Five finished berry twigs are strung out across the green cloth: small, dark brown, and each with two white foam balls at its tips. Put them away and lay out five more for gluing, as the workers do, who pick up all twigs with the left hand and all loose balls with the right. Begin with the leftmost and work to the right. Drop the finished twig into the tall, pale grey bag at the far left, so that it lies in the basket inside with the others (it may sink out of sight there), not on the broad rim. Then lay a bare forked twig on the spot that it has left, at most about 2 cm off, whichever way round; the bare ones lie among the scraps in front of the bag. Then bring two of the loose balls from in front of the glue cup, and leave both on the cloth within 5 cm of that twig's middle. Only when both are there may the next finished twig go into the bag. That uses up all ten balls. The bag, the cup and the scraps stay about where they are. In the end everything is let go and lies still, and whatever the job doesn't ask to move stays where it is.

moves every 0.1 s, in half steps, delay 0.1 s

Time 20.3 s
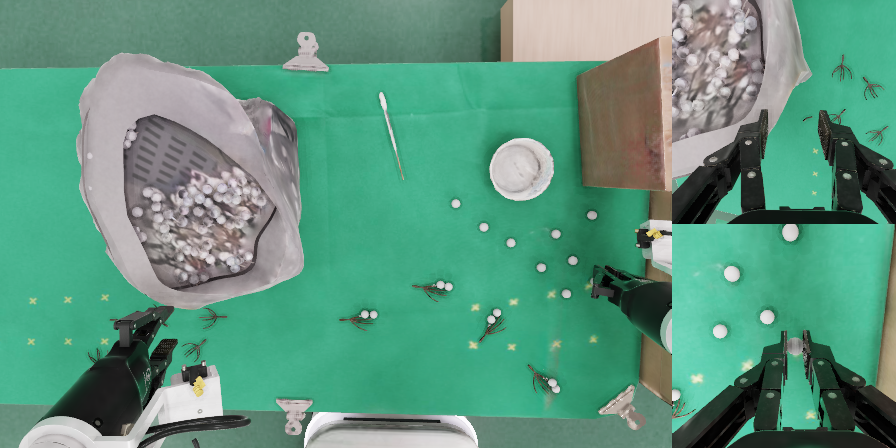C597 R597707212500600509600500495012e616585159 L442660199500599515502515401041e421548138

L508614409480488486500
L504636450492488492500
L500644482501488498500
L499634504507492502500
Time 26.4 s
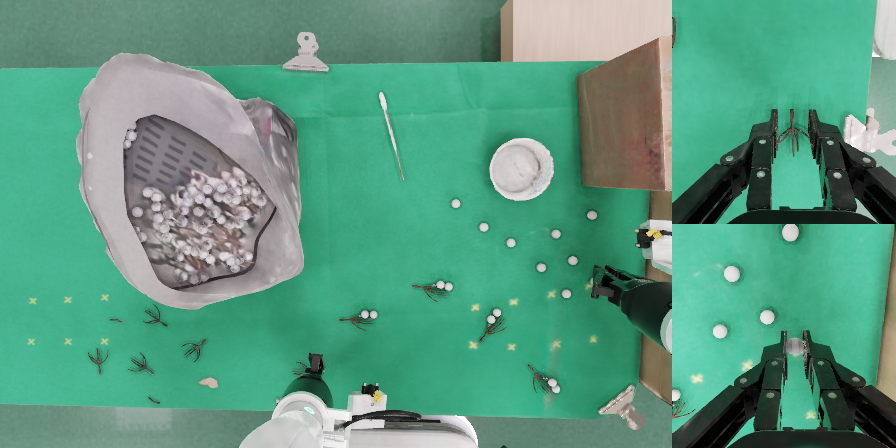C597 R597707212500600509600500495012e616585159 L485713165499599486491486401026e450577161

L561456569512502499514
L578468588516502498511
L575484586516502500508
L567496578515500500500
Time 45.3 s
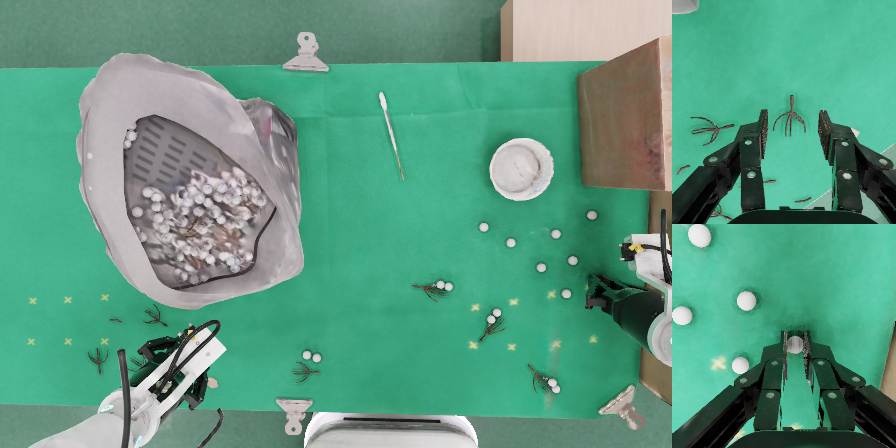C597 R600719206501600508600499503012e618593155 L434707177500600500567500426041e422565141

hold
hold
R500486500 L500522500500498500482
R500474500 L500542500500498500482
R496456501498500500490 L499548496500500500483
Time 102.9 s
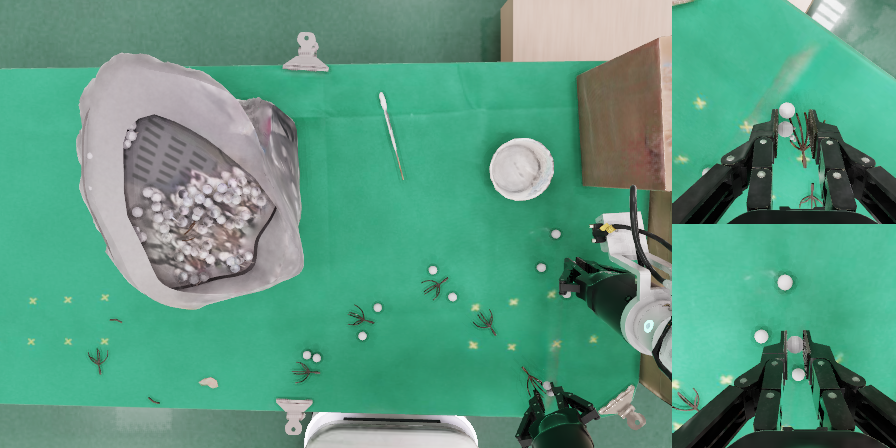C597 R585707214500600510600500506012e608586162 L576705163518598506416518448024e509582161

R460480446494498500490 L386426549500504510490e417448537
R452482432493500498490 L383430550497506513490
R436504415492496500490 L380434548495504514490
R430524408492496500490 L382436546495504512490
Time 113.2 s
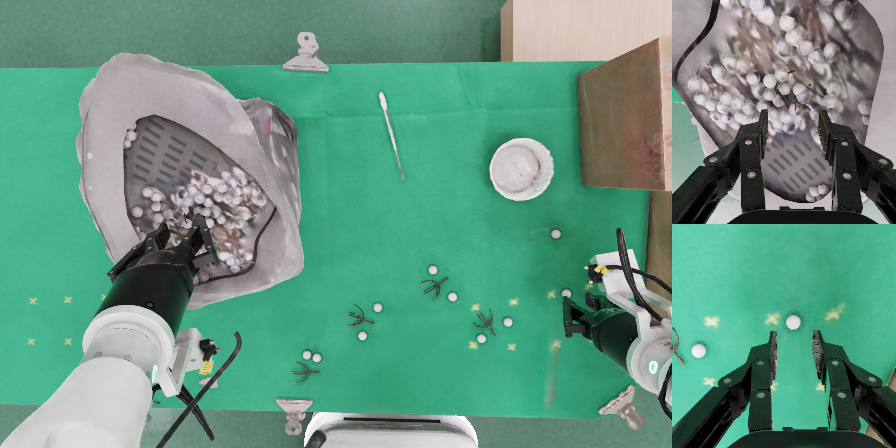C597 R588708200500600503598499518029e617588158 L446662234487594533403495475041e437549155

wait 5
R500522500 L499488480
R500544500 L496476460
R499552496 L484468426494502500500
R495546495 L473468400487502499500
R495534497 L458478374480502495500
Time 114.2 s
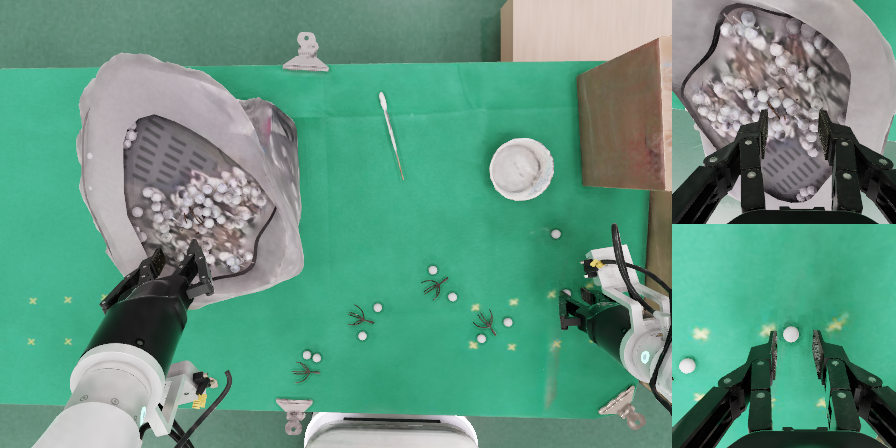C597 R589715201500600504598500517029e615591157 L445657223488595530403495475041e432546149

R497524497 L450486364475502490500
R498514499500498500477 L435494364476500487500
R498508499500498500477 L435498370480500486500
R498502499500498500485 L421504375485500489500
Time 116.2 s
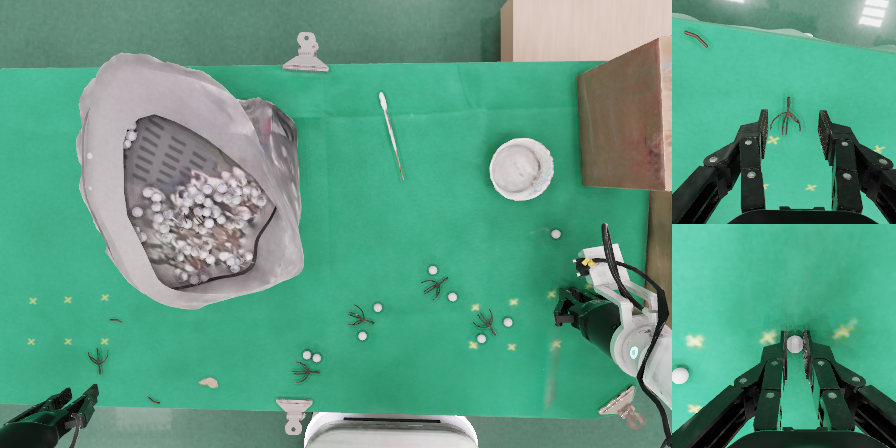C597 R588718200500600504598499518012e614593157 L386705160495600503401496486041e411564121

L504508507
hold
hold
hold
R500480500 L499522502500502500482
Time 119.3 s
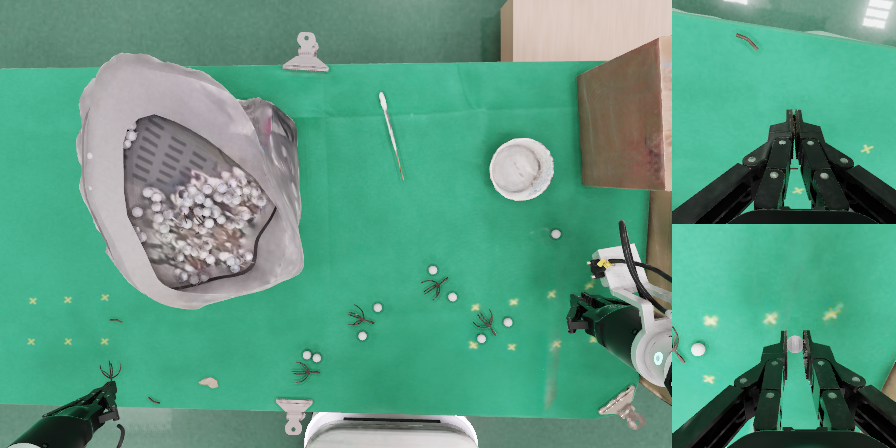C597 R589708200500600500598500519012e615587159 L400705161496600503401497486002e411562122

L586494499499502496499
L595496501497504495499
L616494502491504488499
L635494497484504484499
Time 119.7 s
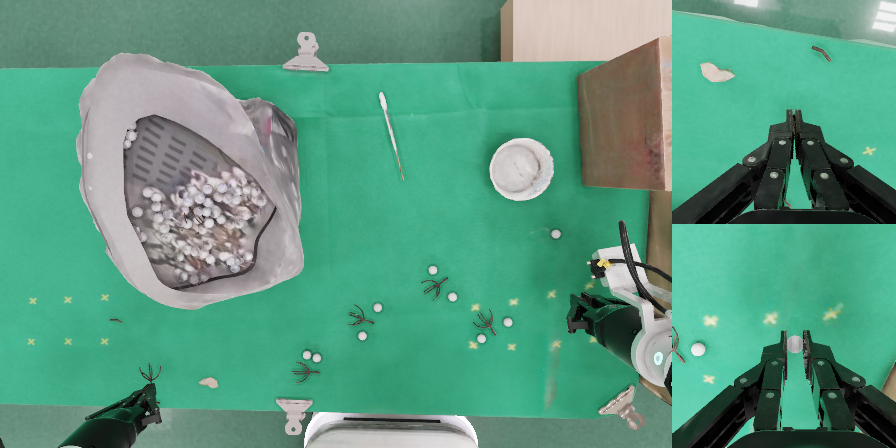C597 R589708200500600500598500519012e615587159 L418704160500600501401500486002e413559125

L648494500482502484499
L648496500483502488499
L647498494484502492499
L649498494484504494499
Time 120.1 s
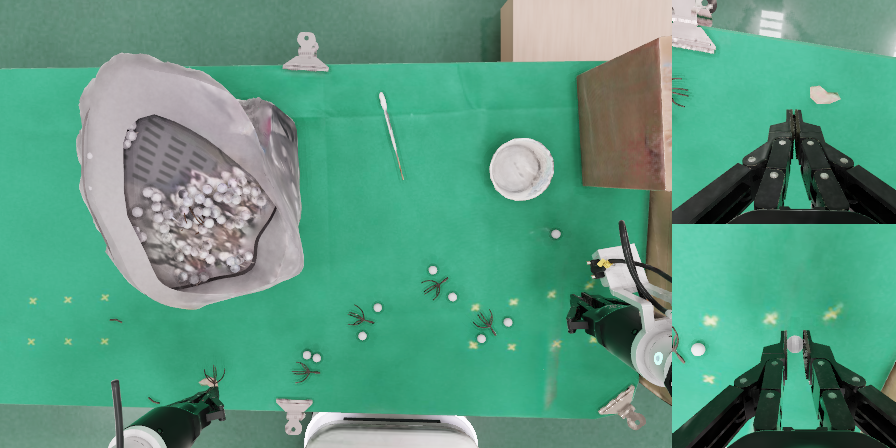C597 R589708200500600500598500519012e615587159 L446703160509599489401508486002e421561139

L649498496485506498499
L647498496485504500499
L647500496490504502499
L645500495493504506499
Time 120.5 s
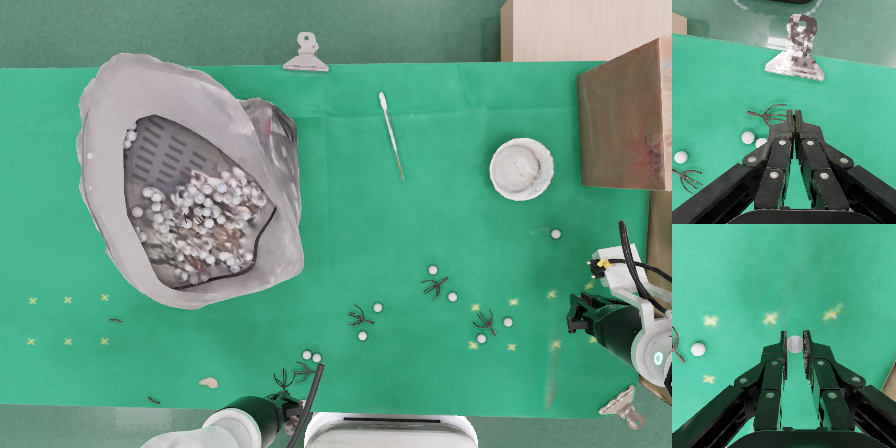C597 R589708200500600500598500519012e615587159 L475703159510597479401507485002e438563156

L647500494498508507499
L647502496502506508499
L648504498508506506499
L648504500512506505499
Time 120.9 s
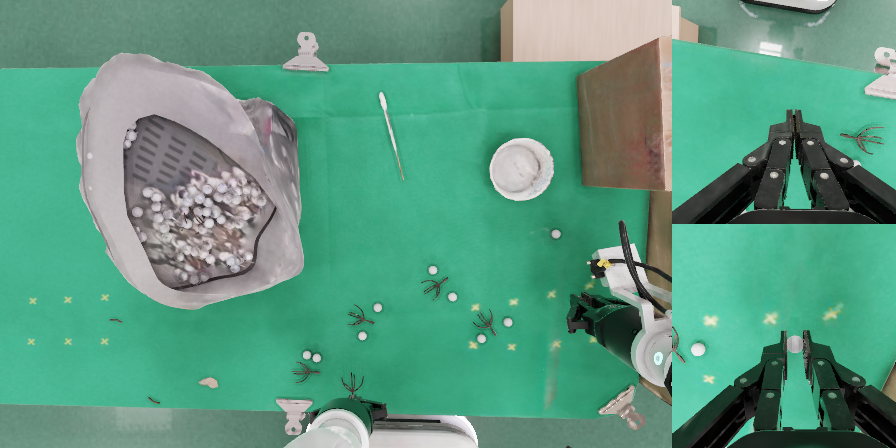C597 R589708200500600500598500519012e615587159 L504704158504597478401501485002e464565167

L646504497515506502499
L646508497518506498499e623508498
L644510497519506493499e609512489
L645510495518504491499
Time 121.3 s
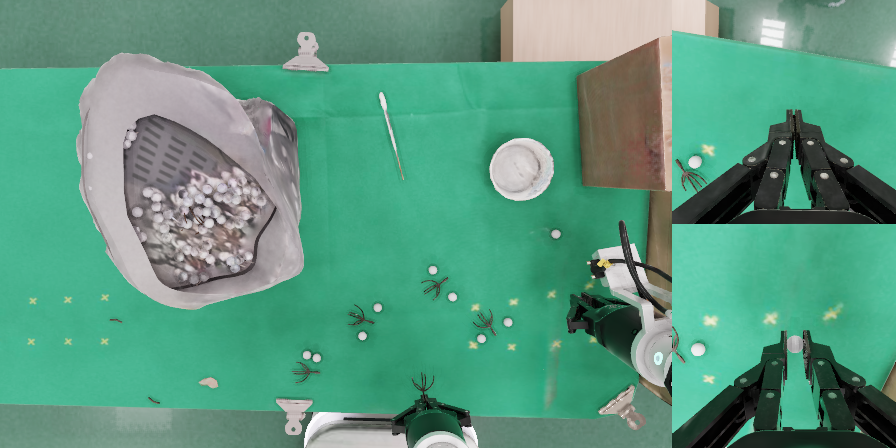C597 R589708200499600500598500519012e615587159 L532705158503599489401502485002e490565169

L634512493517504487499
L624514494517504485499
L612518495515504486499
L616520494511504487499e552552470
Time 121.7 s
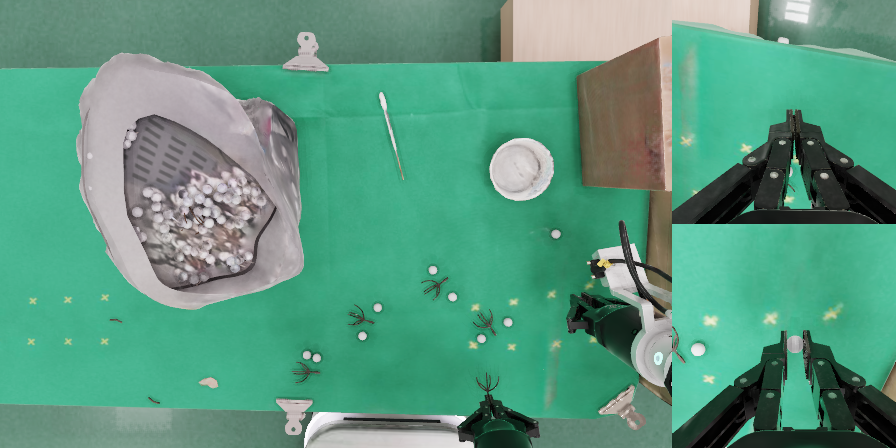C597 R589708200499600500598500519012e615587159 L558707158511599501402511486002e507568165

L602524495506504492499e546566468
L587526495
L563528495
L545526491
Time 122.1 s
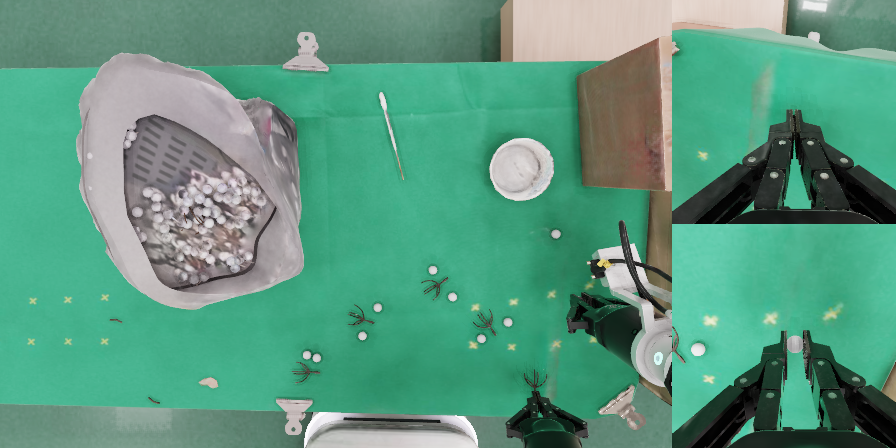C597 R589708200499600500598500519012e615587159 L577712158516599505402517489002e517579159

L523524492
L511520495
L504512499500498500525
L504506499500498498525
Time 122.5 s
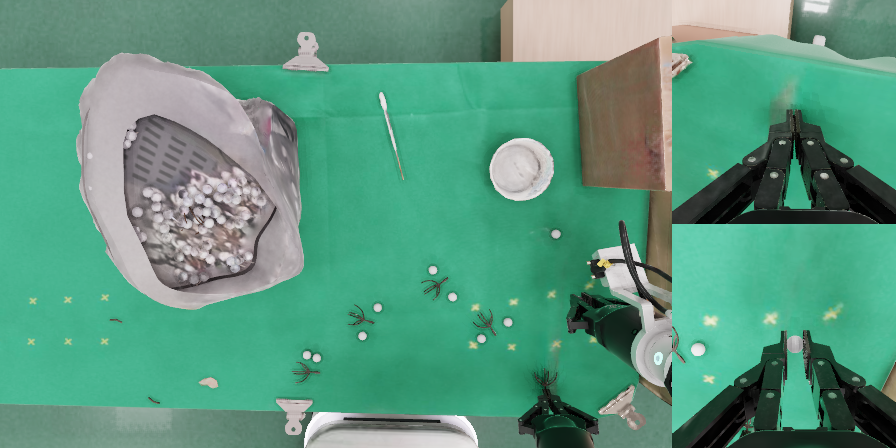C597 R589708200499600500598500519012e615587159 L581717157516599505402517488004e519587155

L502502500500500498520
L502500500500500500506
hold
L503500497
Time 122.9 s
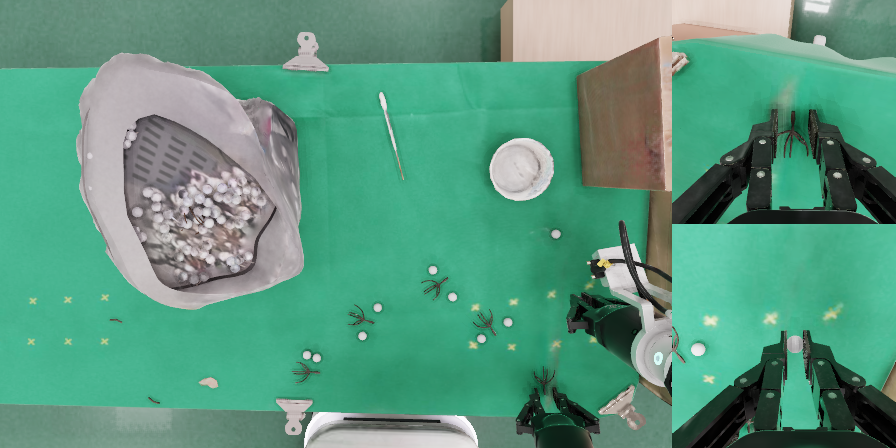C597 R589708200499600500598500519012e615587159 L581717157516599505402517488025e519588154

hold
hold
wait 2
R500492477498494500490 L494482501
R501484454496490499490 L487466505
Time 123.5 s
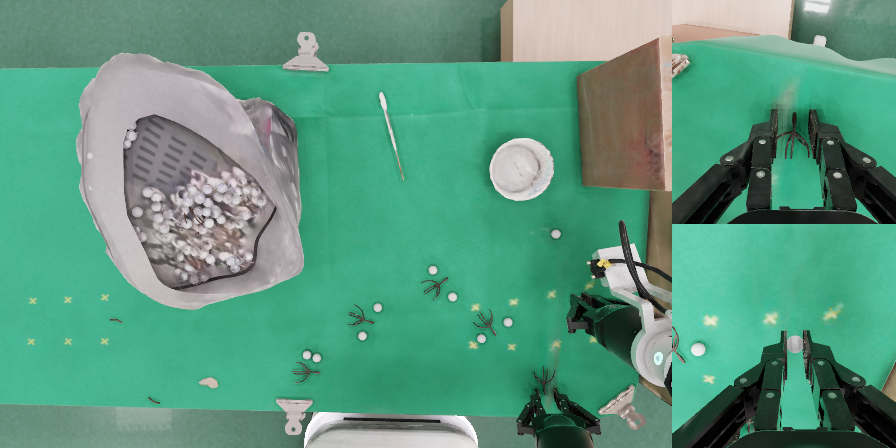C597 R588707200499600500598501519012e616587159 L582717156516599504402517488025e518587155

R506480418492476500490 L452452522499500502500
R507482395488462501490 L422446534499500504500
R511500371484452502490 L387446551500498508500e411462549
R511516361481446505490 L370448555499498511500e402464543
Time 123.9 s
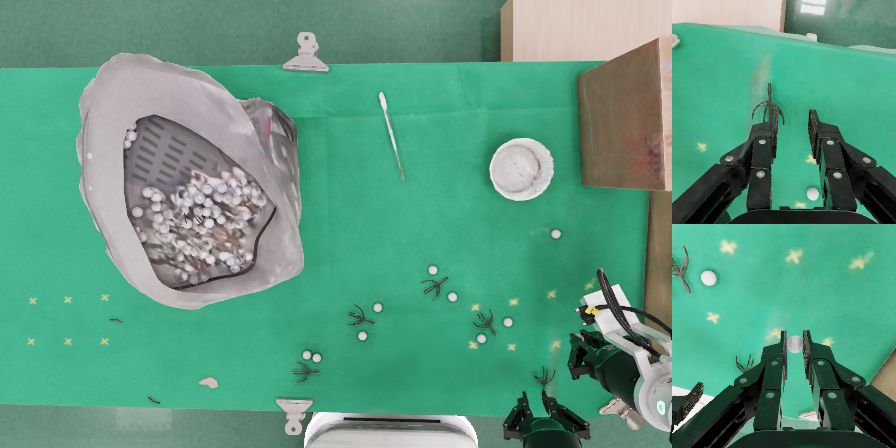C597 R588704183499600494592503539012e623586156 L571707160515599503402515489025e510579162

R509540380483456504490 L359454562497498513500
R507554412486470503490e509522485 L358458560497498513500
R502554452494482501490e498520492 L359462556497496511500
R500544475496492501490 L357466556497496511500
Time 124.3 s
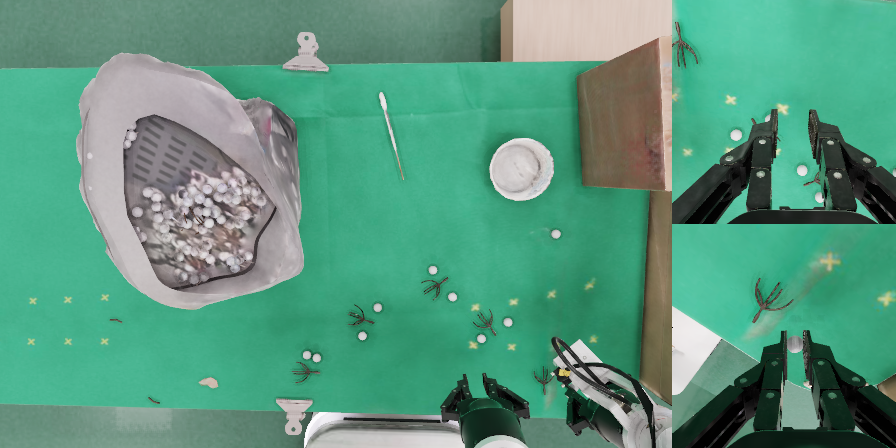C597 R590712162499599483577511562012e627589151 L544699171507600501401507489025e491572168

R499532494 L369470553498496509500
R497524497 L384474546498496507500
R498514499500498500514 L413480532
R500508498500498500511 L438486526499496504500
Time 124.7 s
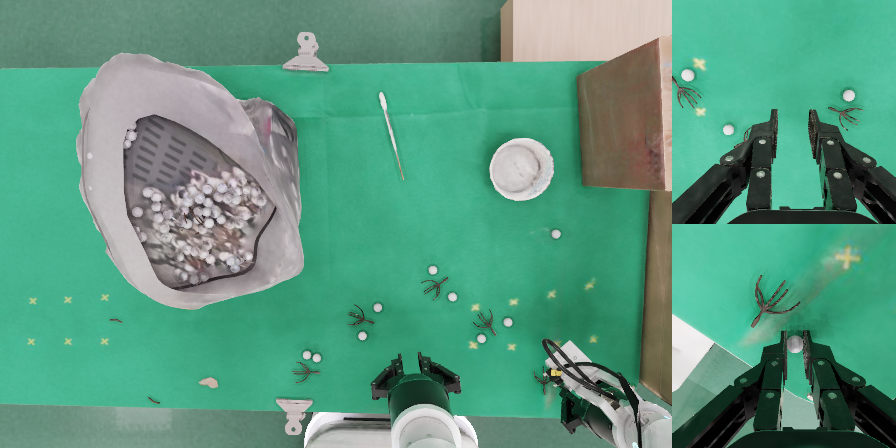C597 R590718160499598482576512564013e626592151 L520693180501600499401501489025e475566170

R500504500502500500508 L472494511
L491496504
hold
hold
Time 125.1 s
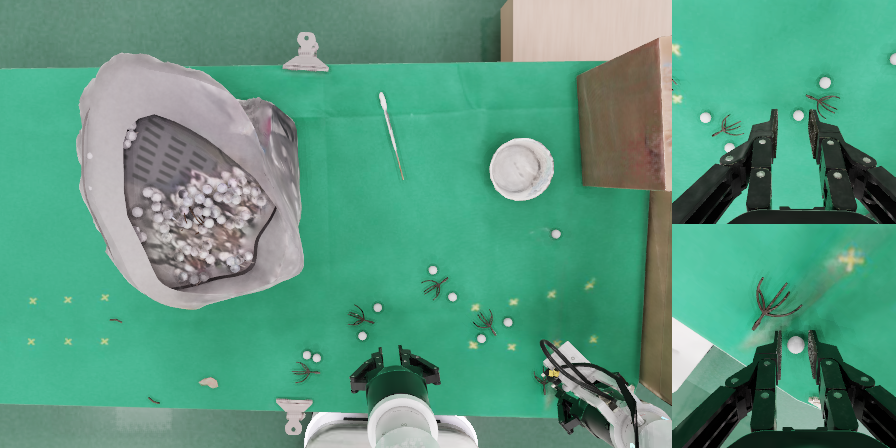C597 R589719160499599483576512564022e626593150 L514692182499600499401499488025e471564169

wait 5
R500486506
R499470513
R494458543504508499500
R491456570510514498500
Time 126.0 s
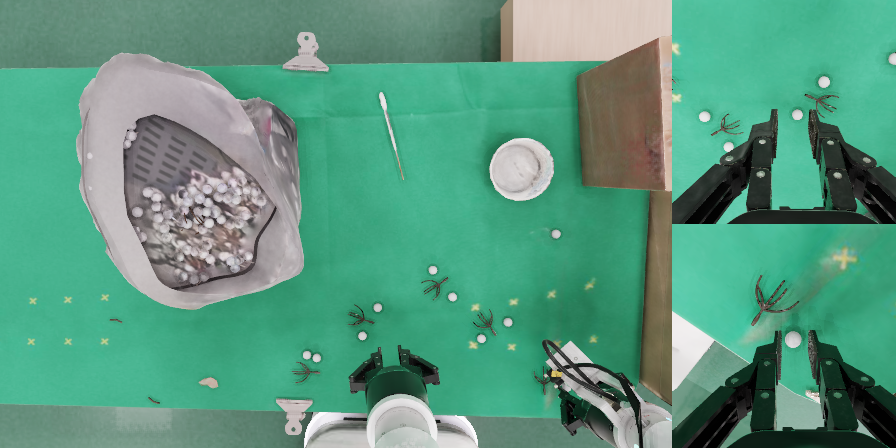C597 R590715162499599483576511563022e626591151 L514692182499600499401499487025e471564169

R485462605518524498505
R483468624522532499505
R485476638527540500506
R482482643529542501500
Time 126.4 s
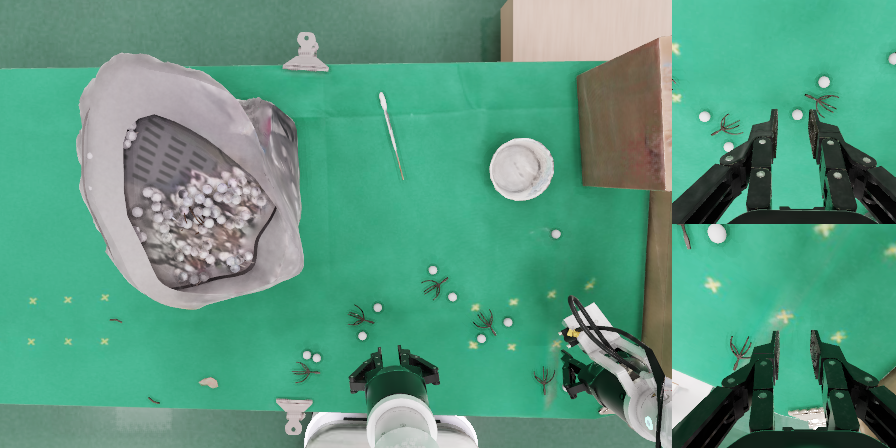C597 R588709182499600495588503547026e624587155 L514692182499600499401499487025e471564169

R480490641530540503500
R479494639528540503500
R481498622522532505500
R481502604516522504500
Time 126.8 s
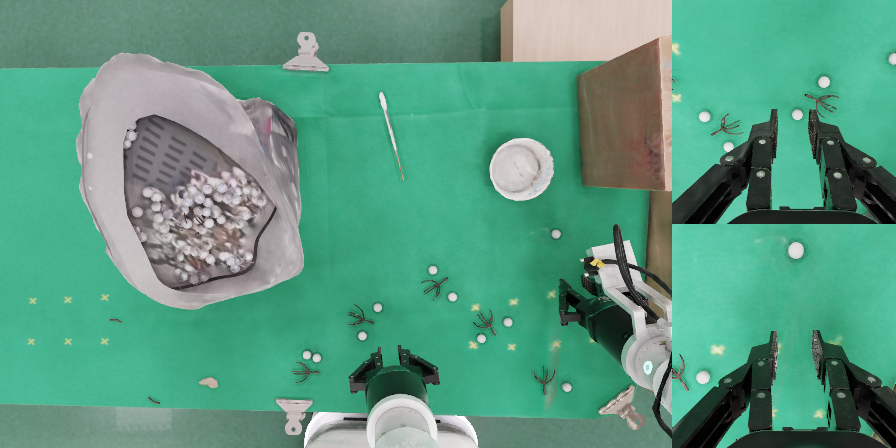C597 R586707210499599515598498519028e618587158 L514692182499600499401499487025e471564169

R483504574509514504500
R484504553507508502500
R488502526
R489500507
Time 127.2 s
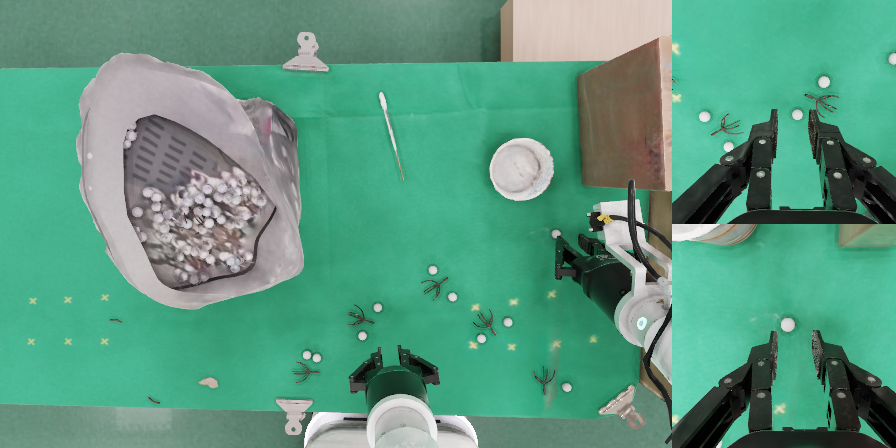C597 R584708224500598522600499509028e611588160 L514692182499600499401499487025e471564169

R494500500
R496500499
R496500501
R496498501
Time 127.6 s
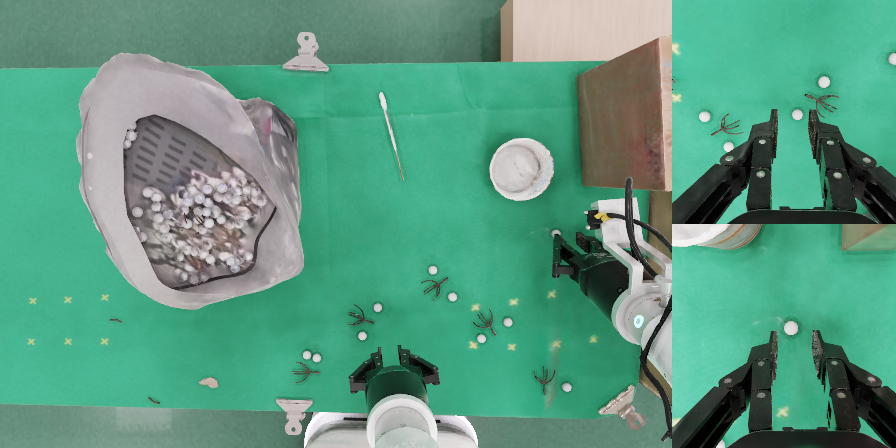C597 R584708225499598522600499509028e610588161 L514692182499600499401499487025e471564169

hold
hold
hold
hold
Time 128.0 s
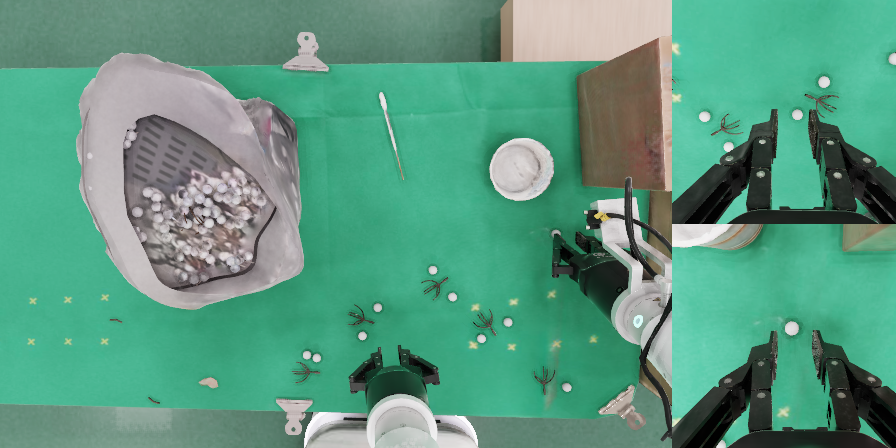C597 R583708225499598522600499509028e610589161 L514692182499600499401499487025e471564169

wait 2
R499522504
R500544508
R497552503
R494546500
R494534500
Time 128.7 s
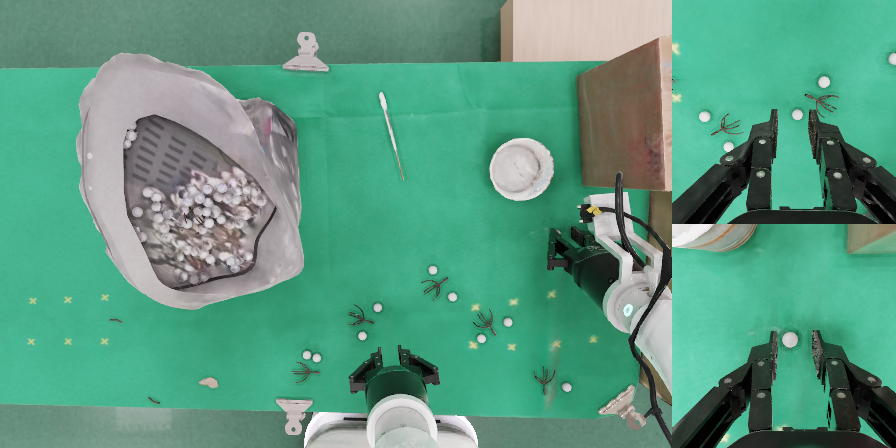C597 R584715226499597522600498509028e606592160 L514692182499600499401499487025e471564169

R498524499
R498514499500500500478
R498508499500500500478
R500500498500500500485
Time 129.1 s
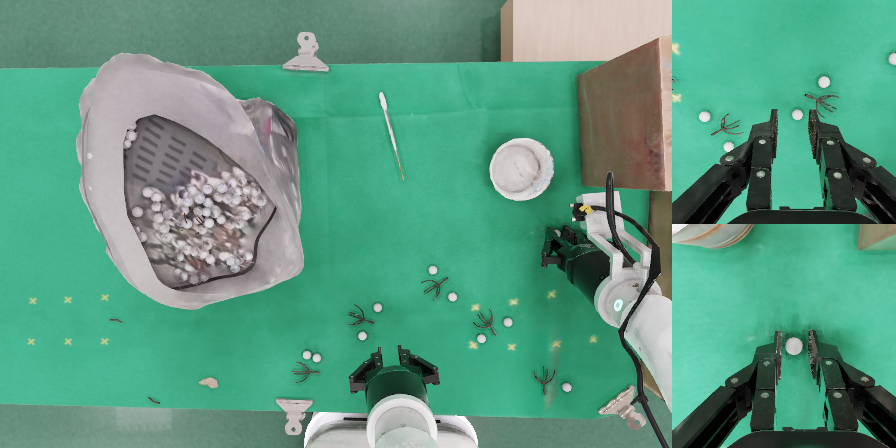C597 R583719226499598522600499509017e603594160 L514692182499600499401499487025e471564169

R502496500500500500495
R504498499500500500495
R508500500500500500495
R508500500
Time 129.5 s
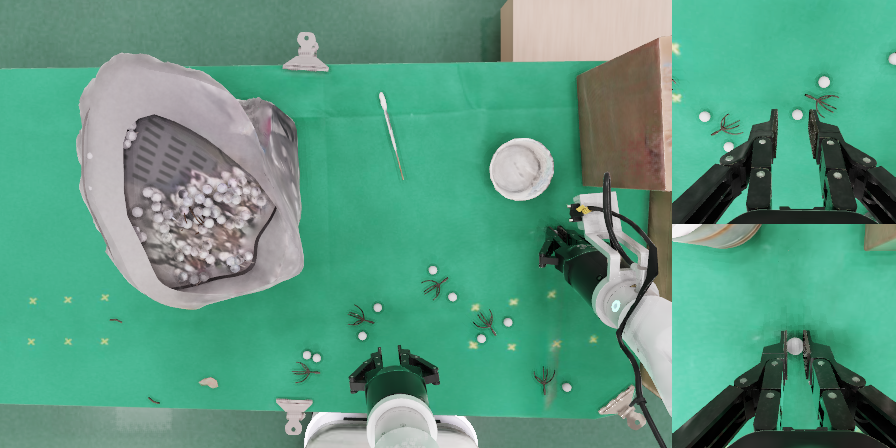C597 R582718226499597522600499510012e603594160 L514692182499600499401499487025e471564169

R506500500
R506500500
hold
hold
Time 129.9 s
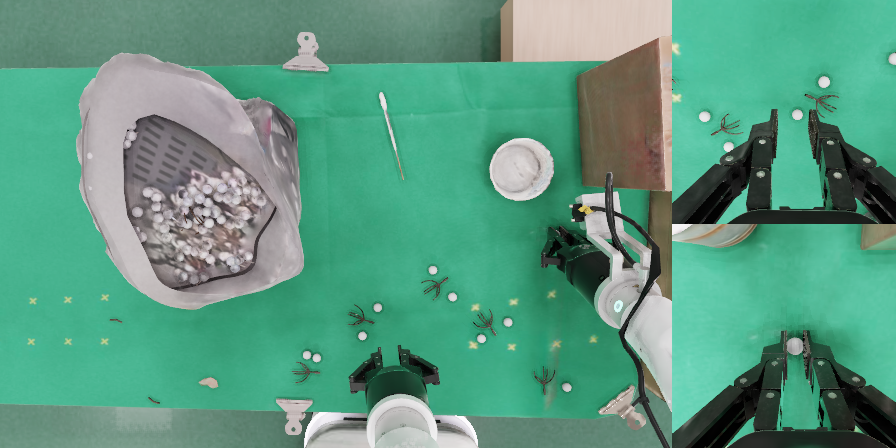C597 R583718226499598522600499509012e604594160 L514692182499600499401499487025e471564169

hold
hold
R499486494
R499472488
R505462464495498497490
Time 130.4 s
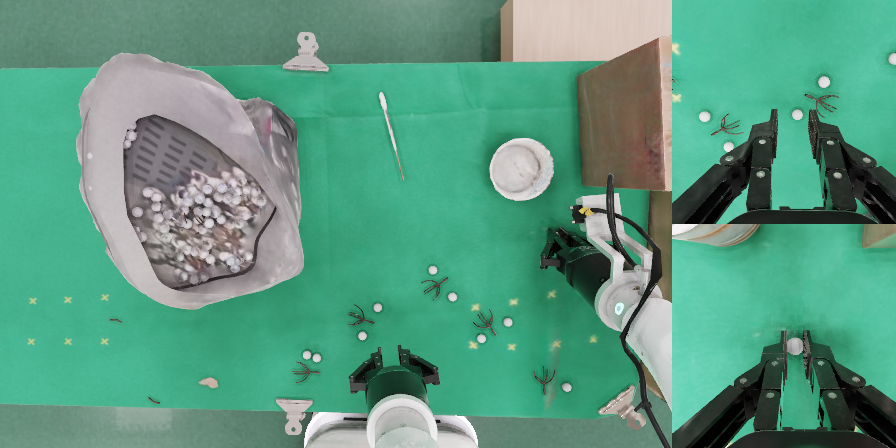C597 R582717225498598522600500509012e606593160 L514692182499600499401499487025e471564169

R510462440491498496490
R506466410487494497490
R507470389483492496490
R509482370476492496490
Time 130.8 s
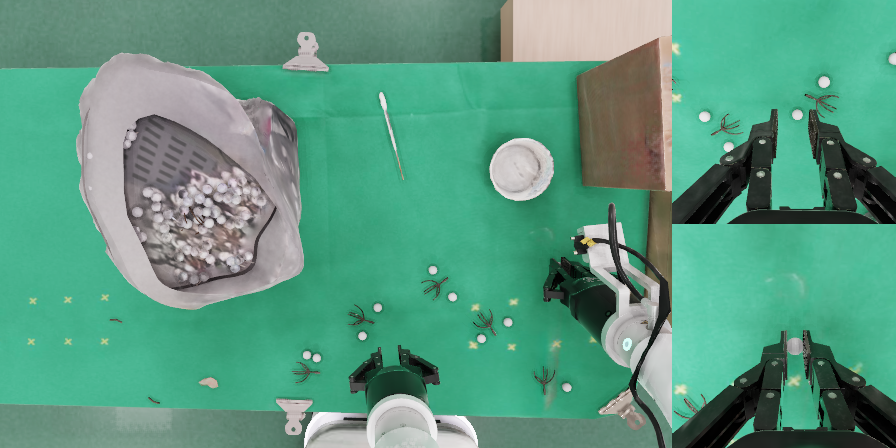C597 R581709211498599515599500512012e614589159 L514692182499600499401499487025e471564169

R503490365474490496490
R503506363475490498490
R501518366477492498490
R505532387481494499490
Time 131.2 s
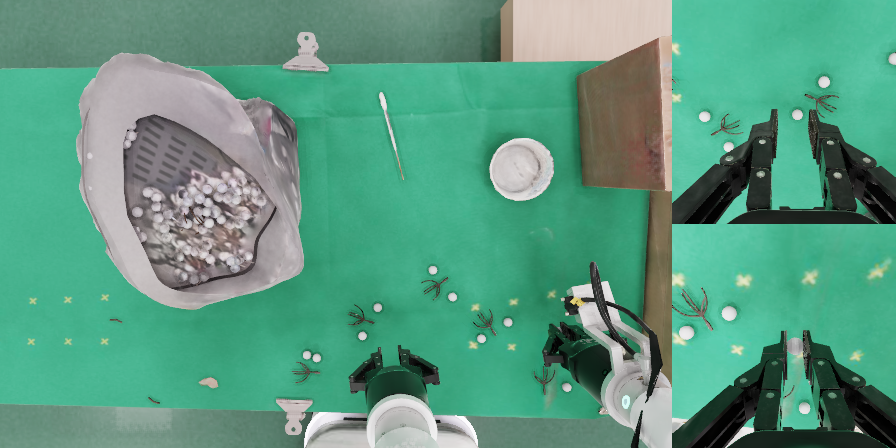C597 R581708185500600499598501518012e619588157 L514692182499600499401499487025e471564169

R502540411485494500490
R503540446492498500490
R500536467
R501528487
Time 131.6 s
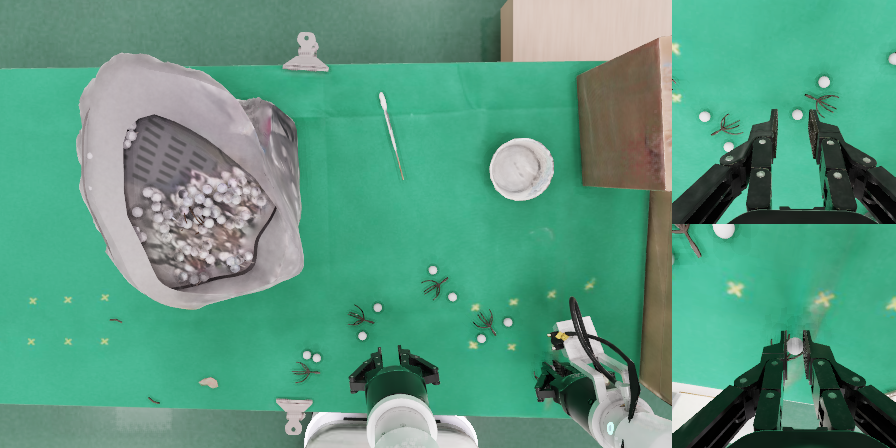C597 R581715170500600490598502521012e620592154 L514692182499600499401499487025e471564169

R502522493
R501514498500500498514
R502512500500498498511
R501510498500498500508
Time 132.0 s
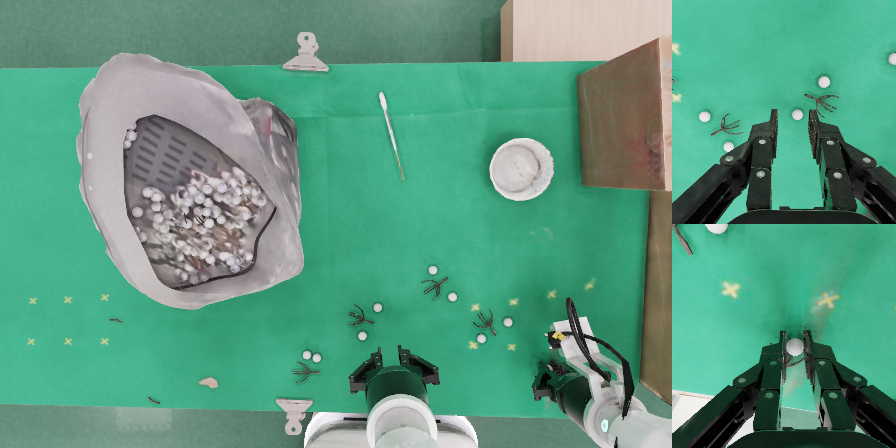C597 R581718169500599490598502521017e620594153 L514692182499600499401499487025e471564169

hold
hold
hold
hold
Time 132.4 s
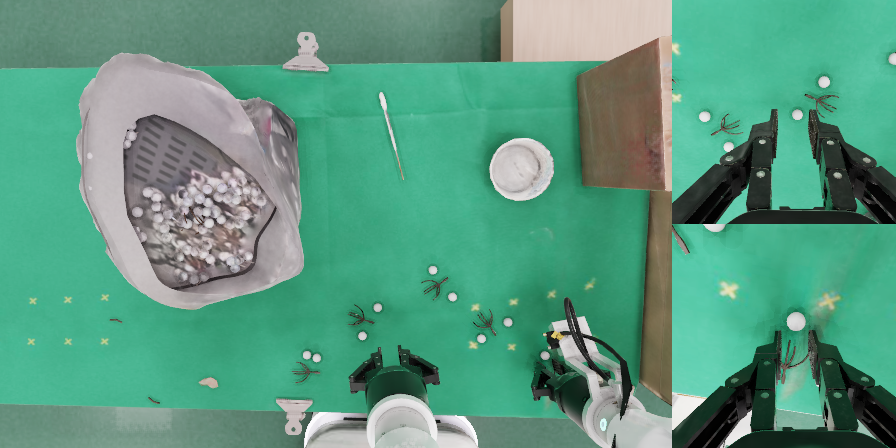C597 R581719169500599490598502521022e620595153 L514692182499600499401499487025e471564169

hold
R500484500
R500468500
R504438501496502499500
R507418502491502498500
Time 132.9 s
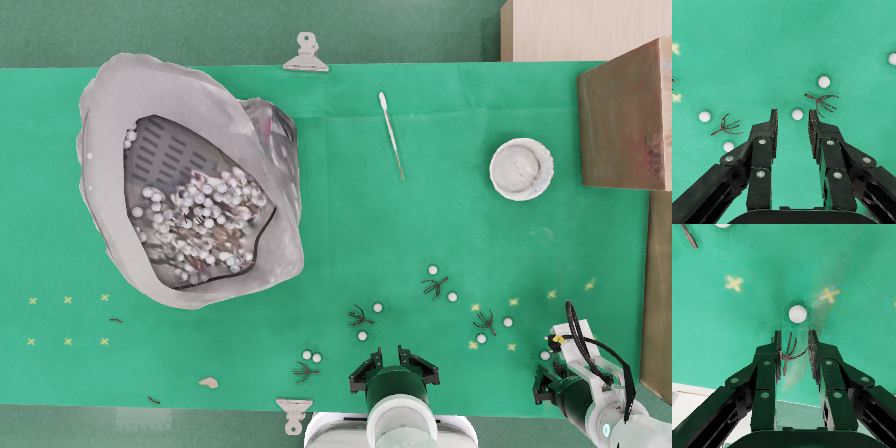C597 R581715168500599489598502522022e621592154 L514692182499600499401499487025e471564169

R508402506492500500500
R509400504490500500500
R511420501492500500500e503428520
R509442504e502434516
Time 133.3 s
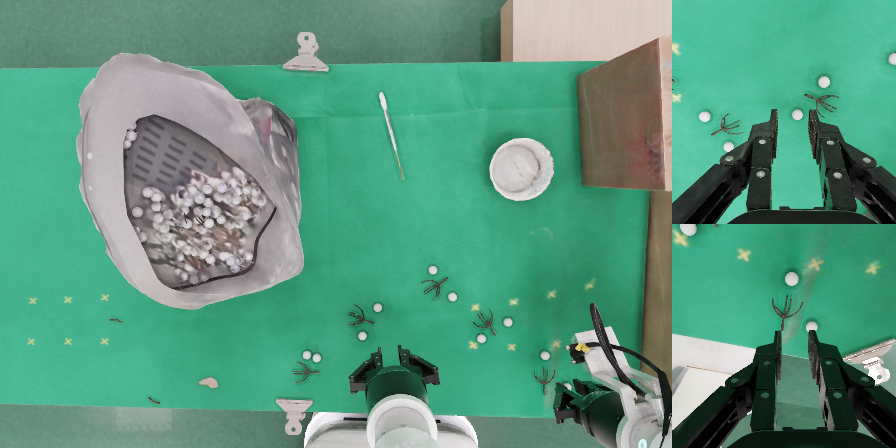C597 R583697168500598482598504522022e622582158 L514692182499600499401499487025e471564169

R503470503
R501488504
hold
hold
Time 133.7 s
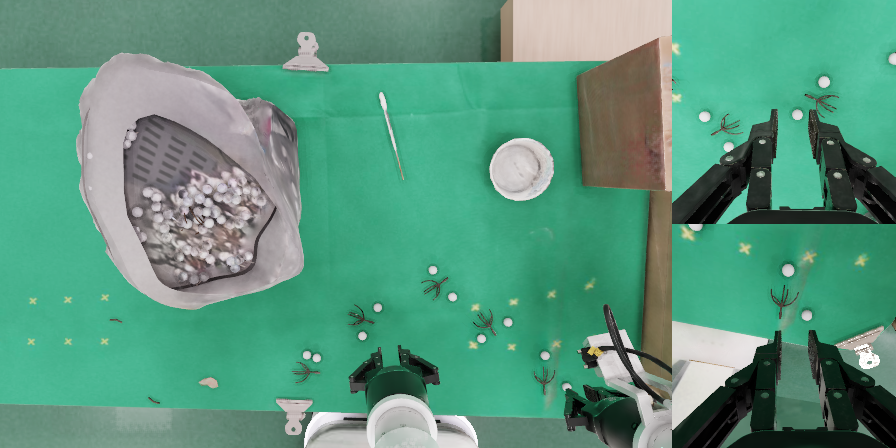C597 R584692168500598482598504522022e622575159 L514692182499600499401499487025e471564169

hold
hold
hold
hold
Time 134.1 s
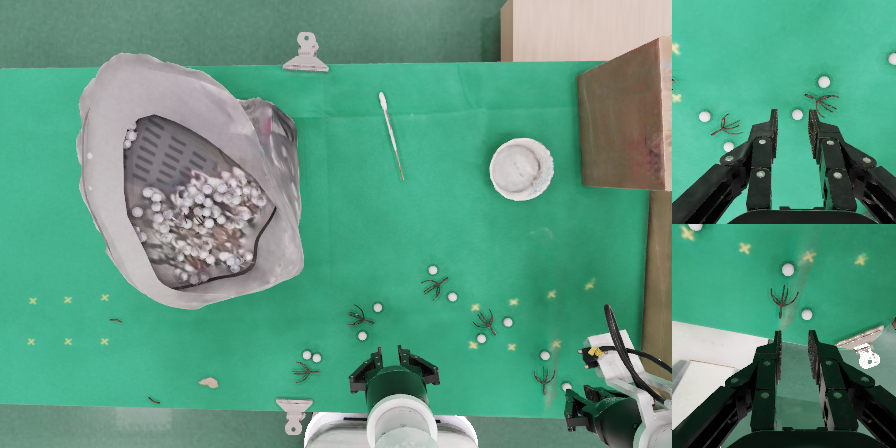C597 R584691168500598482598504521022e622575159 L514692182499600499401499487025e471564169

hold
hold
hold
hold
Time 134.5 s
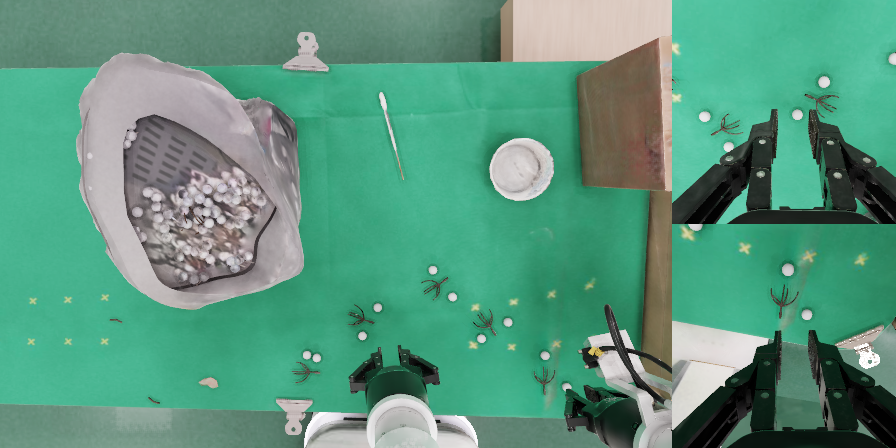C597 R584691168500598482598504521022e622575159 L514692182499600499401499487025e471564169

hold
hold
hold
hold
